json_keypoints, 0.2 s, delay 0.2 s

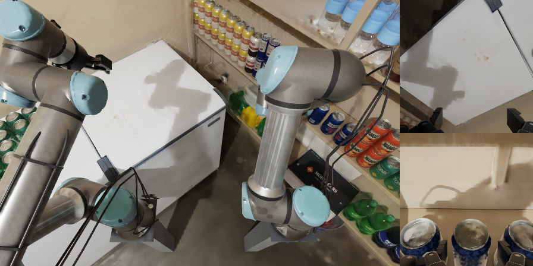R 622 -404 127, 46 -61 -65, -80 -60 0, 71. L 372 371 470, 50 2 -87, -1 100 1, 87. Camera -179 22 977, 52 2 -85, 0 -100 -2
{"right": {"points": [566.9, -331.2, 205.0, 657.8, -377.2, 127.2, 585.5, -431.6, 127.5]}, "left": {"points": [312.1, 369.2, 573.8, 370.8, 425.0, 470.2, 372.3, 317.6, 468.9]}}

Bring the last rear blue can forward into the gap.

{"right": {"points": [558.8, -320.8, 216.4, 649.4, -367.0, 138.5, 577.7, -421.0, 138.8]}, "left": {"points": [312.1, 369.2, 573.8, 370.8, 425.0, 470.2, 372.3, 317.5, 468.9]}}
